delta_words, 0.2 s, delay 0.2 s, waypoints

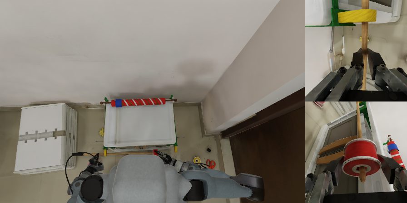R 41 1288 113, -86 23 45, -3 -92 39, 61. L -372 1294 105, 7 71 70, 1 70 -71, 10. Camera 1568, 1 93 37, 100 -2 0

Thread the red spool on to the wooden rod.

R left 18 up 2 away 1 tipaway 0 close 40 L right 0 tipnear 1 close 10
